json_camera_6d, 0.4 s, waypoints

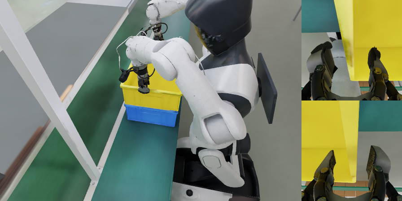R 64 -396 1318, 17 69 70, 19 -72 66, 59. L -26 -71 1020, 16 69 71, 21 -73 66, 60. Camera 1042, 0 -67 -74
{"right": {"position": [0.064, -0.396, 1.318], "rotation": [-0.966, -0.021, 0.258, 0.193, -0.722, 0.665], "gripper": 0.059}, "left": {"position": [-0.026, -0.071, 1.020], "rotation": [-0.966, -0.042, 0.257, 0.206, -0.726, 0.656], "gripper": 0.060}}

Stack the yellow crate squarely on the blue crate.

{"right": {"position": [0.057, -0.438, 1.277], "rotation": [-0.969, -0.033, 0.247, 0.192, -0.728, 0.659], "gripper": 0.060}, "left": {"position": [-0.033, -0.111, 0.978], "rotation": [-0.969, -0.050, 0.243, 0.202, -0.728, 0.655], "gripper": 0.060}}
